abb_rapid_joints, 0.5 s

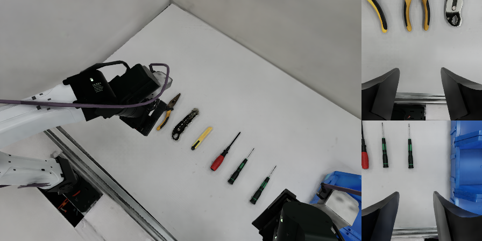R joints 32 71 74 -56 21 25, 278 -191 227, 67 -2 -75, -2 -100 1, 52. L joints -20 80 67 -56 -8 -19, 274 225 139, 39 2 -92, 4 -100 -1, 64. Camera 155 -24 759, 28 24 -93, 63 -77 -1
T_ROB_R: MoveAbsJ [31.7,71.1,73.9,-56.4,21.5,25.2], vmax, fine, tool0;
T_ROB_R: g_MoveTo 51.9;
T_ROB_L: MoveAbsJ [-19.6,79.6,66.7,-56.3,-8.5,-19.4], vmax, fine, tool0;
T_ROB_L: g_MoveTo 64.0;

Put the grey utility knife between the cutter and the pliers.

T_ROB_R: g_MoveTo 52.4;
T_ROB_L: MoveAbsJ [-18.7,77.9,64.6,-54.3,-8.7,-17.3], vmax, fine, tool0;
T_ROB_L: g_MoveTo 63.9;
